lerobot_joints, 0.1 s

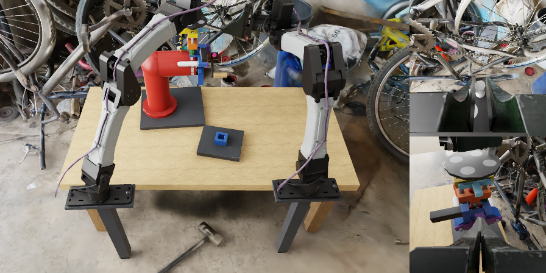R joints 10 108 87 23 -67 5, 457 -90 773, 23 97 2, 97 -23 -5, 0. L joints -41 124 137 -27 -44 -9, 512 38 832, 98 7 -17, 7 -100 -1, 14. Camera -578 26 1402, 66 -3 -75, -4 -100 0
{"right_j1.pos": 10.1, "right_j2.pos": 107.8, "right_j3.pos": 87.3, "right_j4.pos": 22.9, "right_j5.pos": -66.5, "right_j6.pos": 5.0, "right_grip.pos": 0, "left_j1.pos": -41.1, "left_j2.pos": 124.0, "left_j3.pos": 136.7, "left_j4.pos": -26.6, "left_j5.pos": -44.3, "left_j6.pos": -9.3, "left_grip.pos": 17}

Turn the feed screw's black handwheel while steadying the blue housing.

{"right_j1.pos": 14.1, "right_j2.pos": 112.9, "right_j3.pos": 94.1, "right_j4.pos": 18.3, "right_j5.pos": -64.7, "right_j6.pos": 0.3, "right_grip.pos": 0, "left_j1.pos": -41.1, "left_j2.pos": 124.2, "left_j3.pos": 136.5, "left_j4.pos": -25.6, "left_j5.pos": -43.9, "left_j6.pos": -9.7, "left_grip.pos": 0}
